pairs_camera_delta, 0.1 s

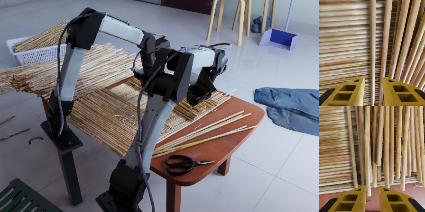R 137 -13 1133, -19 58 79, 80 -38 47, 14. L -24 -61 1260, 12 79 60, 74 -48 48, 20. Camera 671, 0 -85 -53

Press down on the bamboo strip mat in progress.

R: position x=-6 y=-1 z=+5 rotation rx=+1.0 ry=-1.8 rz=+0.0 grip=-1 | L: position x=+1 y=+4 z=+2 rotation rx=+0.3 ry=-0.5 rz=+0.4 grip=-1
